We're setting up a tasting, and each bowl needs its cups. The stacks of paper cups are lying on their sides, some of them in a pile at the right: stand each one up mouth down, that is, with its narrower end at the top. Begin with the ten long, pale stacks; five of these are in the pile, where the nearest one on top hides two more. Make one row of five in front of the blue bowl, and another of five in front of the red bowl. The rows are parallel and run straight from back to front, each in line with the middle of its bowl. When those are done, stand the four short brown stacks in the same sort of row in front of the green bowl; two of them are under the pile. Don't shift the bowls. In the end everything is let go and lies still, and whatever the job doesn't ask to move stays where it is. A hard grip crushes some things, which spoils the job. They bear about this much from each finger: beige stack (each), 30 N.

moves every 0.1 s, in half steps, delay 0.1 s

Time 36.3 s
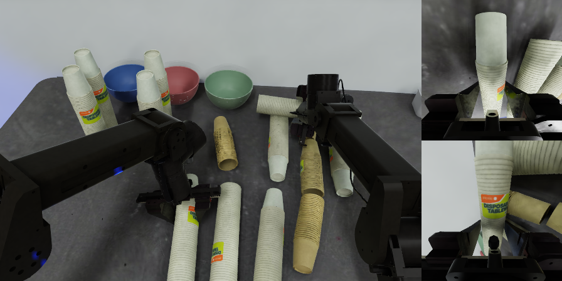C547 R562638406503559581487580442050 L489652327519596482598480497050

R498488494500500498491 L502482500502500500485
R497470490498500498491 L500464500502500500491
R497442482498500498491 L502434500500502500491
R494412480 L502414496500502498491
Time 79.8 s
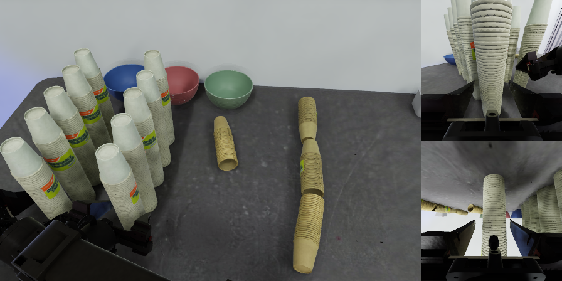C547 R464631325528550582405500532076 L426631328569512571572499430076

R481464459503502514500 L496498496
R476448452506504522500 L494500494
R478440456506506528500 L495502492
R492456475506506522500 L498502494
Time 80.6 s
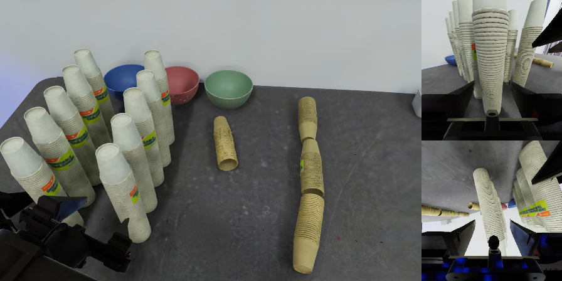C547 R458611313518550585411471536076 L424631327569511571572501430076

R498446478503510536500 L496502494
R503434482501512542500 L495502492
R505430484502512546500 L495504492
R511440489500514544500 L495504492
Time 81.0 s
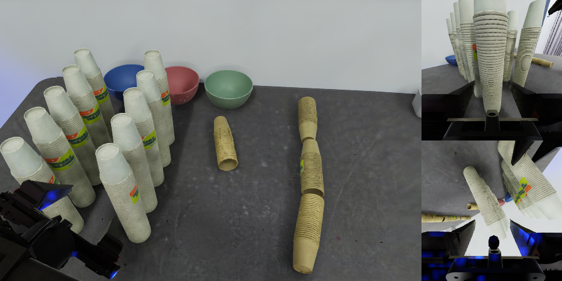C547 R458599310511551585423450540076 L423631326569511571572501430076

R513448493497516542500 L496502494
R520456502495518543500 L496502494
R529460512493518543500 L495502492498502500500
R536466525491520541500 L495504492
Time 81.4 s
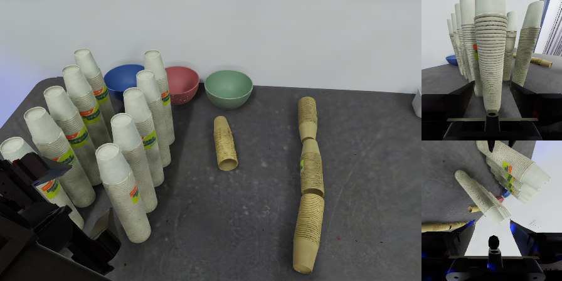C547 R462589310507554584442434548076 L422631325570511571571501430076

R539474531489522541500 L497504492
R541488539487524537500 L496502494498502500500
R544494545487526537500 L496502494
R546504548487526535500 L496502494498504500500
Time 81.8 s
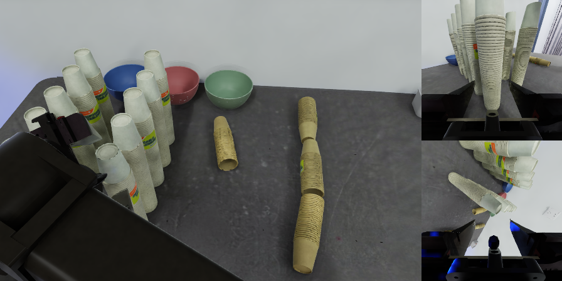C547 R470585317506561579467426559076 L421631324570511570571501429076

R544512551487526535500 L496502494
R542516551487526533500 L496502494500504500500
R538520553487526533500 L498502494500504498500
R536526551486526531500 L498500494
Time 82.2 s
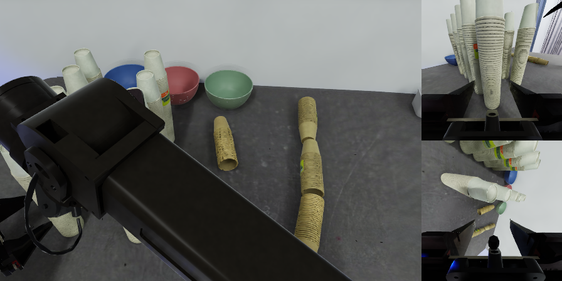C547 R480586327507568573492427568076 L421631323572511569569501428076

R534536551484526531500 L496500494
R532542550484526529500 L496502494
R530540552486526531500 L496502494
R528542550488526531500 L496502494
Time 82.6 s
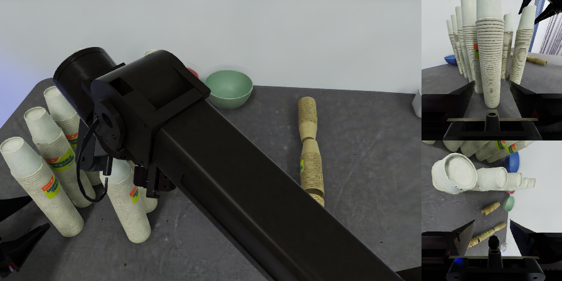C547 R488592337507575566515434574076 L420630322572511569569501428076

R526542552488526531500 L498502494
R524546552488528531500 L498502494
R526548550488528531500 L497502492
R526548548491528533500 L497502492498498498500
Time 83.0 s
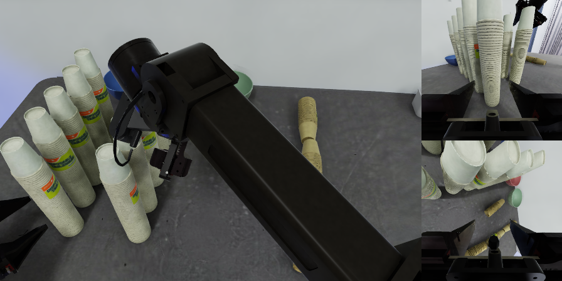C547 R495600346505580559539444573076 L419630321572511569569501428076

R524546550493530533500 L498502494
R522544552495532533500 L496500494
R522544550495532533500 L496500494
R520546549496532530500 L498502494
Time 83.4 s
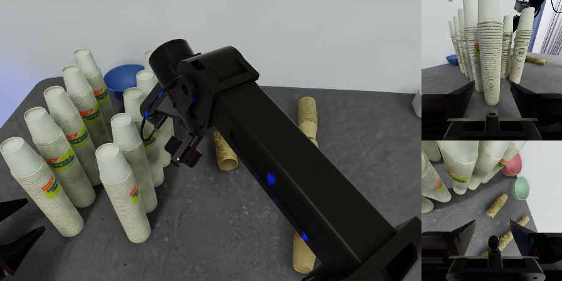C547 R501609355502584555562456565076 L418630320571511569570501428076

R520546547496532530500 L498504494496500498500
R518548545498534530500 L498502494
R518548545498534528500 L498502494
R513546543500534528500 L498502494498498498500
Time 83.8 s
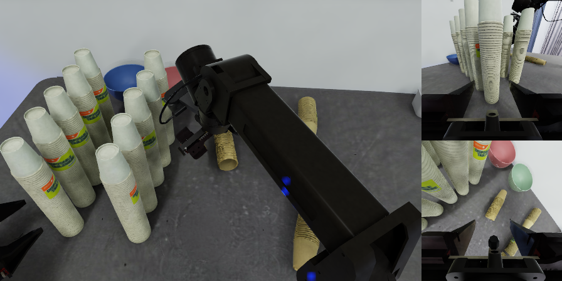C547 R506617362500584554580468551076 L417630319571511570570500429076

R513544541500534528500 L496502496
R513540539502532526500 L496500496
R513540537502530524500 L496500496
R511542537502532524500 L498500494
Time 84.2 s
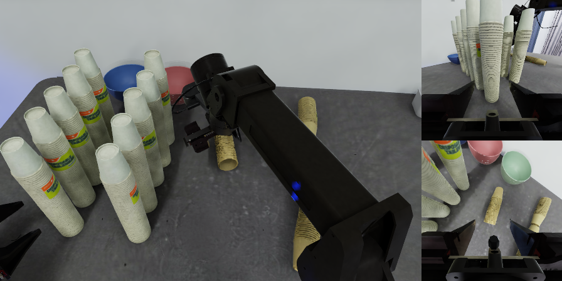C547 R509624369499584554592480533076 L417630319570511570571500429076

R509544535502530524500 L498502494500500500500
R508538527502524520500 L498502496
R504528524503518516500 L500502496
R502526522503514512500 L500502496
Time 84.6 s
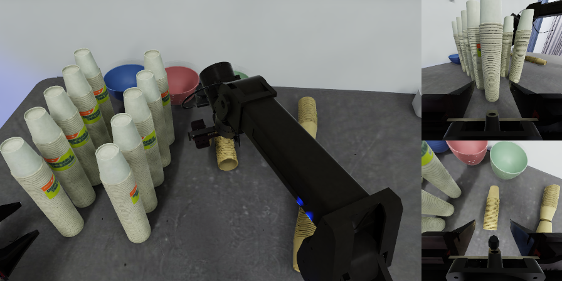C547 R511630373499584555598490518076 L416630318570511571571501430076

R501528518501510508500 L500502496
R501526514501510508500 L500502496498498498500
R501518514501508508500 L500502496
R501516514503508508500
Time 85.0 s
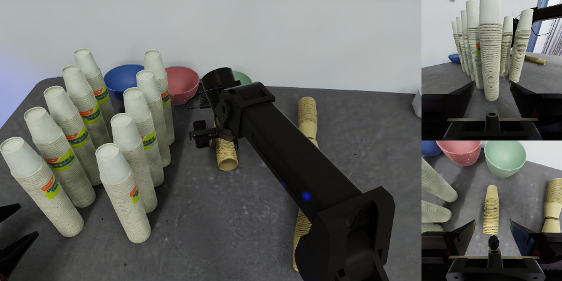C547 R511633375499583555599493513076 L416630318570511571571500430076

R503520512500508506500 L496500498
R503520514500508506500
R503514512502506504500
R502510506
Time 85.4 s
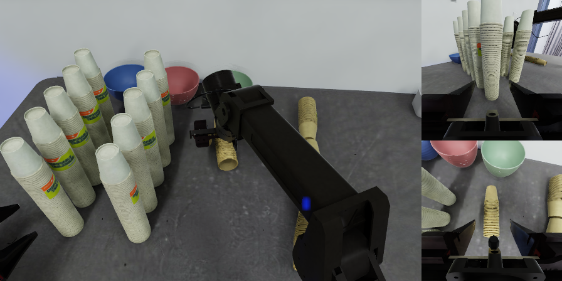C547 R512636376499583555599495509076 L416630318569511571572499430076

R500506506
R500500506
R500498506
R500500506
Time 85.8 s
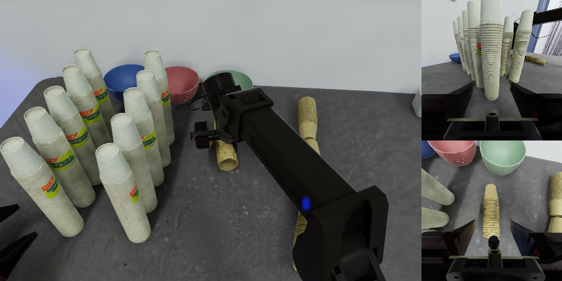C547 R512637376499583555600495508076 L416630317569511571572500430076

R502500506
R502500504
hold
hold
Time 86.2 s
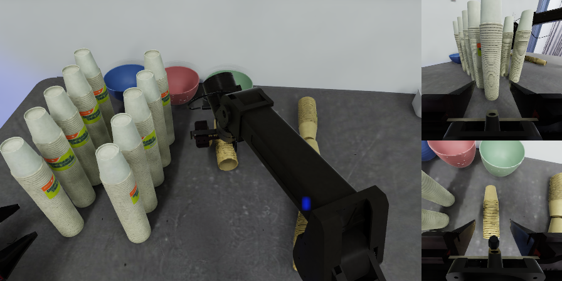C547 R512637377499583556600496508076 L416630317569511571572500430076

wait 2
R495526508500496500500
R491552517
R491566519
R493564517498496500500
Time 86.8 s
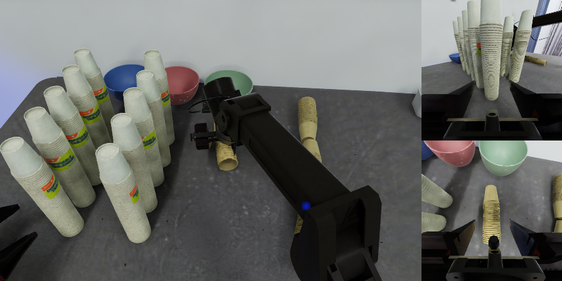C547 R511644379499583556600495508076 L416630317569511571572500430076

R495542514
R497528512
R496516506500496502493
R494512502500496502493
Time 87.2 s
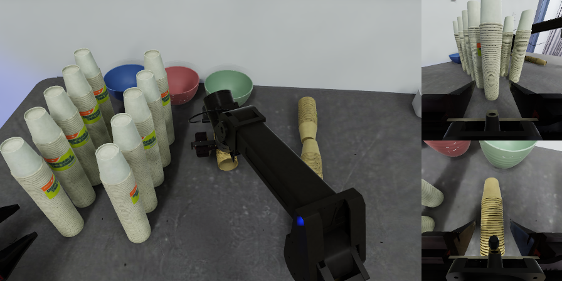C547 R511650382498583556600496509074 L416630317569511571572500430076

R496508500498496500486
R496506498498498500486
R498506496498498500486
R498506496498498500486
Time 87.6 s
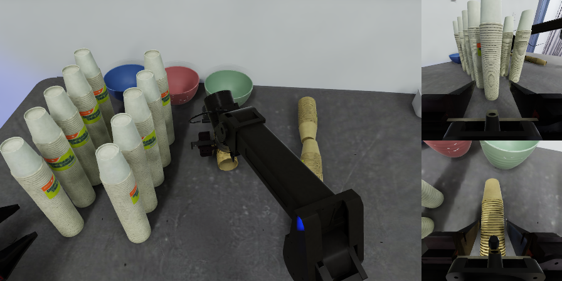C547 R511651382498583556599496509055 L416630317569511571572500430076

R502492498498498500486
R506478500500498500487
R514464499500498500489
R520454498498498500491
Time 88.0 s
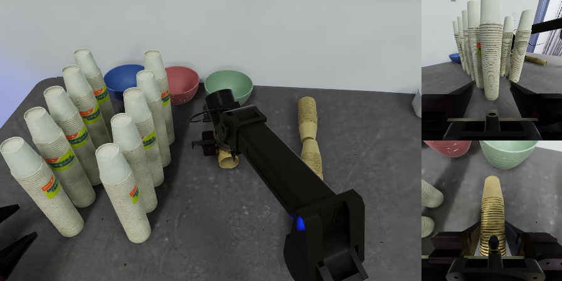C547 R512650382498583555599496510045 L416630317569511571572500430076

R512460501500498500493
R504484500500498500493
R497510492
R496510494
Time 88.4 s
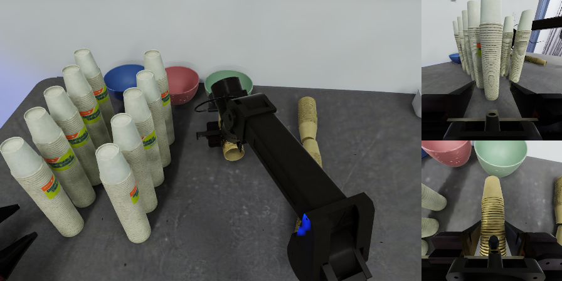C547 R514644382498583556599496510045 L416630317569511571572500430076

R494504496
R496504496
R496504498
hold
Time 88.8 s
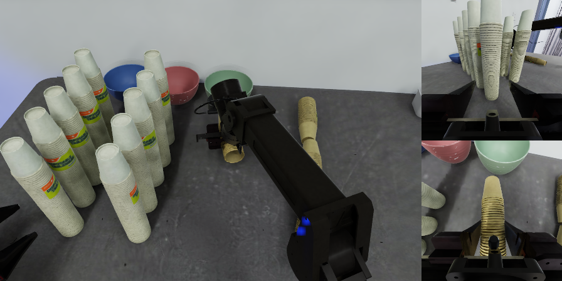C547 R514645382498584555599496510045 L416630317569511571572500430076

R496494500
R498500498
hold
R500496502
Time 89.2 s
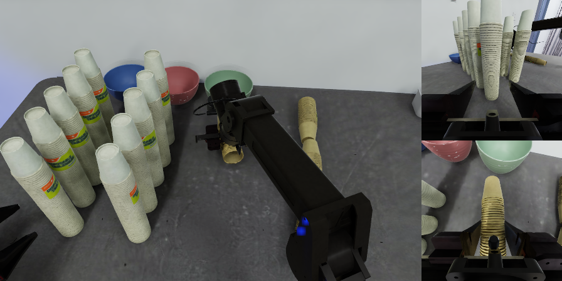C547 R514645382498584555599496511045 L416630317569511571572500430076

R500496502
R508498479496502498505
R514500455488504495500
R519496440490504495500
R521498432492504495500
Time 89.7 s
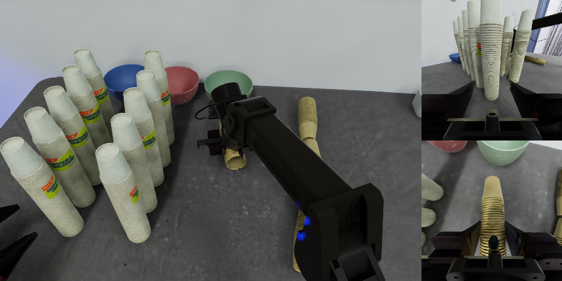C547 R516645374500587549599494511045 L416630317569511571572500430076

R516500453496504496500
R516500455
R521504440502504496500
R515498459
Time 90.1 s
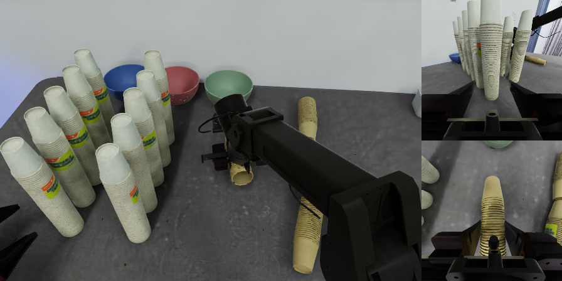C547 R520647361503589546599492510045 L416630317569511571572500430076

R511498465508504499500
R515506457510504501500
R513504467508504501500
R508504475510502503500
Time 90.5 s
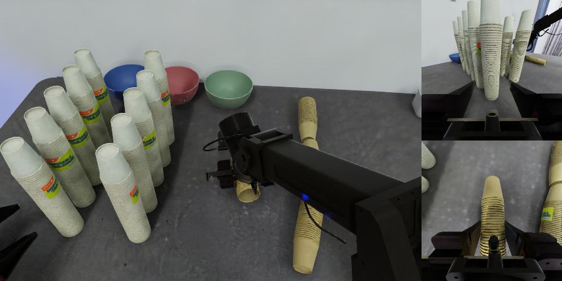C547 R522647353503587548599492509045 L416630317569511571572500430076

R510506475510502505500
R512510473508502505500
R506506479508500505500
R503504486506500504500
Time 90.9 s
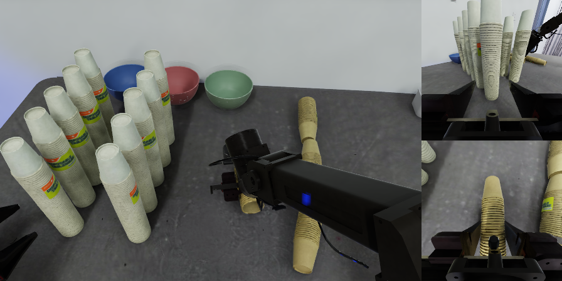C547 R524649348501585553599494508045 L416630317569511571572500430076

R503504492
R503508492504500502500
R503510492
R501510492502500504500
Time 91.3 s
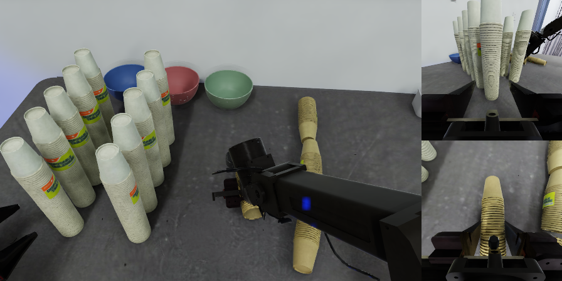C547 R524651346500584554600495508045 L416630317569511571572500430076

R501508492
R502506494
R502504496
R502504496
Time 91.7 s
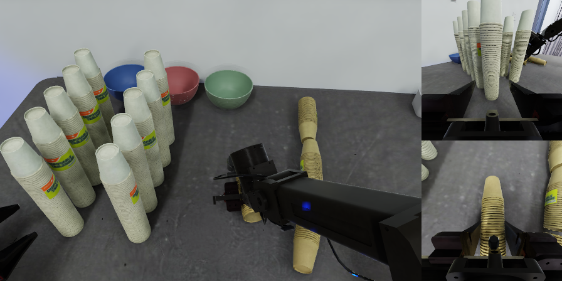C547 R524652346499583556600496509045 L416630317569511571572500430076

R502504496
R502504496
R502504496
R502504496
R502504496
R502504496
R502504496
R502502496
R502502498
R502504498
R502502498
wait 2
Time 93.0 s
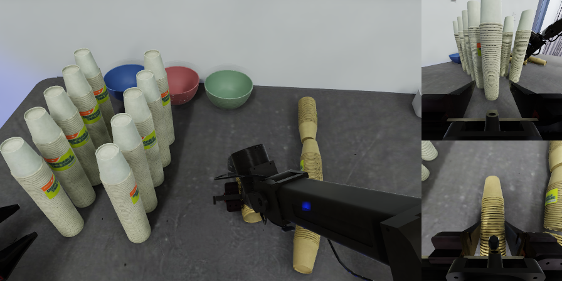C547 R524652346498583556600497508045 L416630317569511571572500430076

R502502498500500500522
R502502498500500500522
R500498502502500500513
R497492510
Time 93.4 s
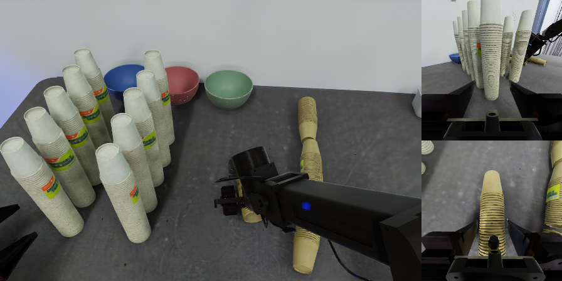C547 R525653344499584554600496509066 L416630317569511571572500430076

R497492508
R497494508
R498496504
R499498510490502499500
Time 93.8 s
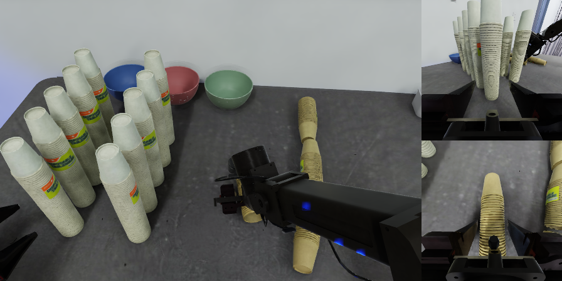C547 R525653345498583555600497508066 L416630317569511571572500430076

R499502516476502496500
R501508514466502497500
R504518504460502497500
R504518502457502495500
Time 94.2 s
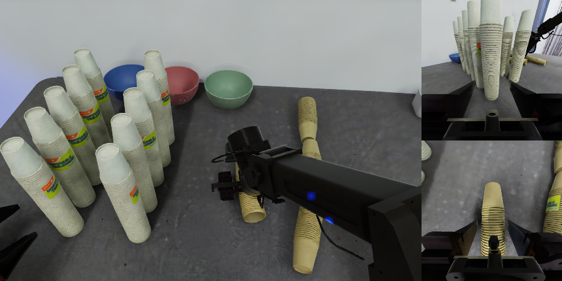C547 R524652351500591542600496508066 L416630317569511571572500430076

R504516500459500495500
R504516498459500495500
R504516498458502497500
R505514490470502496500
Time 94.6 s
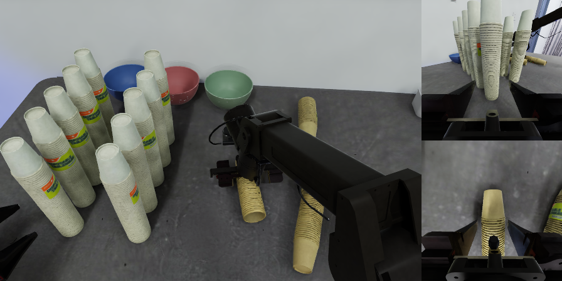C547 R523652355502597522600497508066 L416630317569511571572500430076

R508514477482500497500
R503508484492500499493
R499506492496500500493
R499504492496500500486
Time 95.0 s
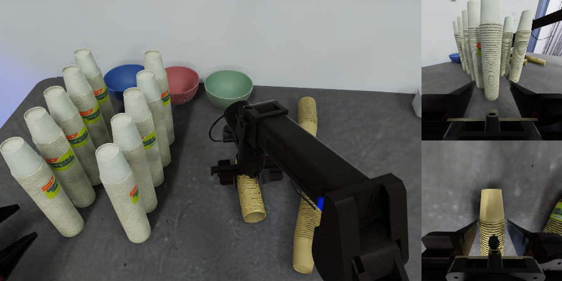C547 R524653354503599516600496508060 L416630317569511571572500430076

R499504492496500500486
R500504494496500500486
R500504496498500500487
R500502498498500500489
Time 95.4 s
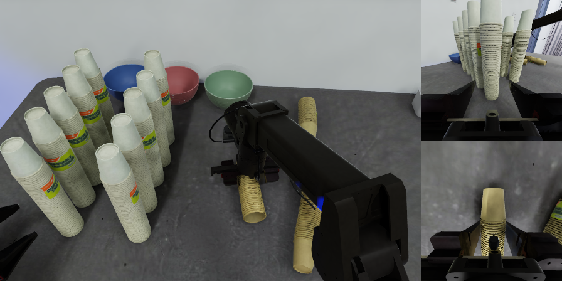C547 R524654353503599515600496508045 L416630317569511571572500430076

R500502498498500500491
R500502498498500500493
R500502498500500500493
hold
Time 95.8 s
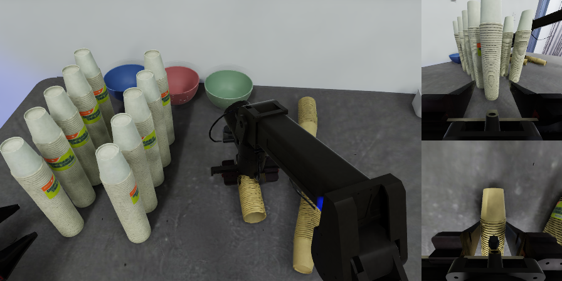C547 R524654353503599515600496508045 L416630317569511571572500430076

hold
R500484498
R500468498
R500438500
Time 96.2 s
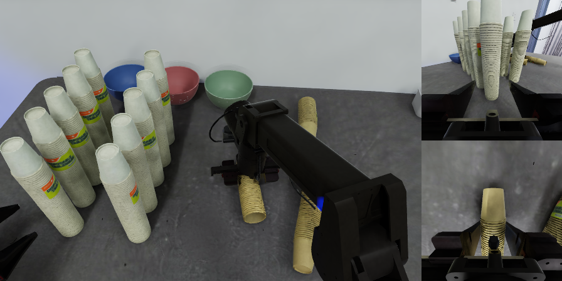C547 R524652352503599513600496508045 L416630317569511571572500430076

R500418502
R502444498
R502480494
R502500496
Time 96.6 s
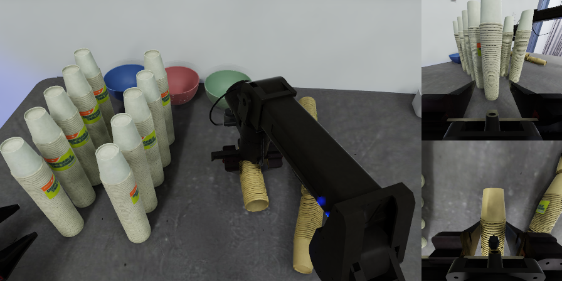C547 R524642352503599514600496508045 L416630317569511571572500430076

hold
R498496504
R498494504
R498494504
R500496504
R500496504
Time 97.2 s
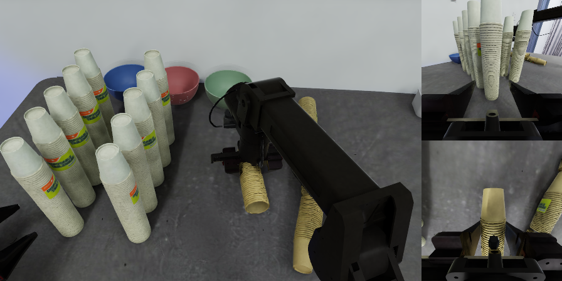C547 R524642352503599514600496508045 L416630317569511571572500430076

R502496502
hold
hold
hold
hold
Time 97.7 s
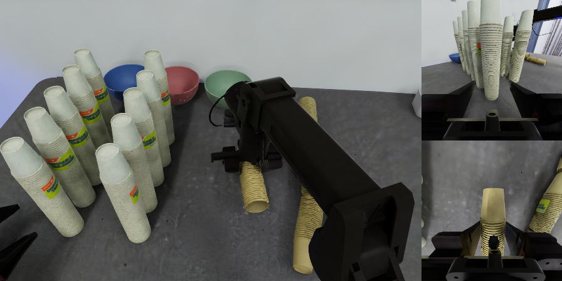C547 R524642352503599514600496508045 L416630317569511571572500430076

hold
R497486512506500502504
R494472523512498503500
R487468541526496504500
R482476554535496505500
R477474566543496509500
